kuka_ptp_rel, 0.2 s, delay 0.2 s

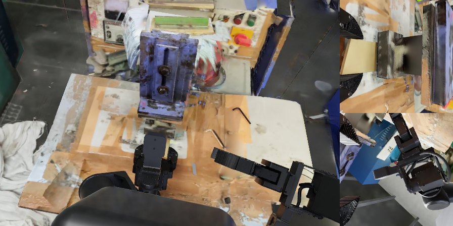R joints -84 -73 115 -110 64 -5 -52, 385 -95 207, 17 98 9, -57 2 82, 88. L joints -6 13 -37 -119 43 43 60, 475 39 28, 84 2 -55, 3 -100 0, 60. Camera -6 -10 841, 60 3 -80, 15 -99 7

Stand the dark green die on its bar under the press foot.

R: GRIP(89.2)
L: PTP_REL {A1 -0.33, A2 0.01, A3 -0.11, A4 1.01, A5 -0.28, A6 -0.59, A7 -0.68}
L: GRIP(45.2)
